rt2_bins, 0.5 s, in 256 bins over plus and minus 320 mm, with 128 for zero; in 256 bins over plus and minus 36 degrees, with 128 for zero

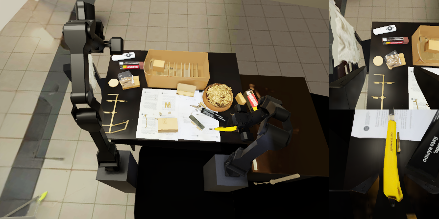R 202 -301 16, -4 46 -89, 100 7 -1, 34. L 392 303 334, 55 2 -84, 3 -100 0, 67. Camera -180 35 934, 46 1 -89, 4 -100 1

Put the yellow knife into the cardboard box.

0 128 128 127 129 127 127 152 128 128 128 128 128 128 57
